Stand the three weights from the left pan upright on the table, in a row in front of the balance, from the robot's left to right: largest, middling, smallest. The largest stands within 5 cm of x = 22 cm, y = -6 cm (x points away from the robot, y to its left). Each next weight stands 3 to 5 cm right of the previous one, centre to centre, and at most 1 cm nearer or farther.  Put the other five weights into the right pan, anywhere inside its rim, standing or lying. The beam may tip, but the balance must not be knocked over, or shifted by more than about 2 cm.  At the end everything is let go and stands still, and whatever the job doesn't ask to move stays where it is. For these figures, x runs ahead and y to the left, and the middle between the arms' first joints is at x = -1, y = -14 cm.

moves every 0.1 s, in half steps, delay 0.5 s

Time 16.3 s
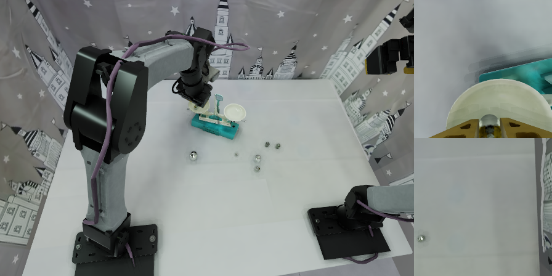C558 R613580349497589546600500507094 L502633365514597520585499447013

L490508358507542495490
L507526373513566492490
L542546403516588487490
L571560419517602483490
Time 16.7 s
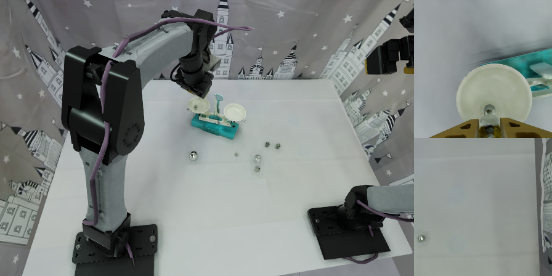C558 R613580349497589546600500507094 L501622361514597520585499447013

L585572451517600481490
L584580471517592479490
L569566500517566481490
L553560511515546483490
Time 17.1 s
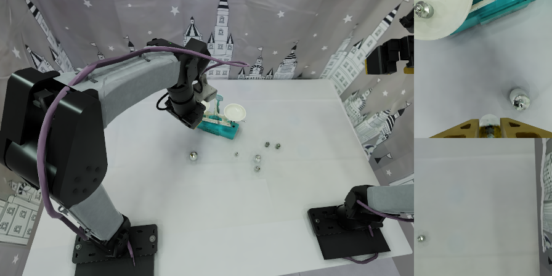C558 R613580349497589546600500507094 L497630334514599510570498429013

L540534518513528484490
L534518519513516484490
L531506515511512484490
L526504510508508486490
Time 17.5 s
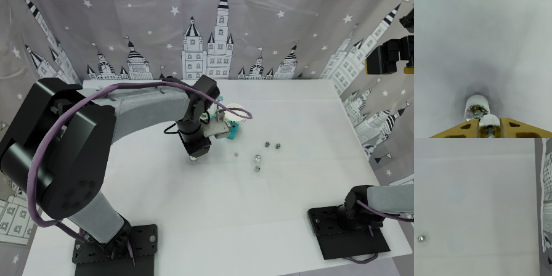C558 R613580349497589546600500507094 L506646324520598502533495406013

L523498506506508489490
L521496505506506489490
L519496503505506491490
L516496501505506491490
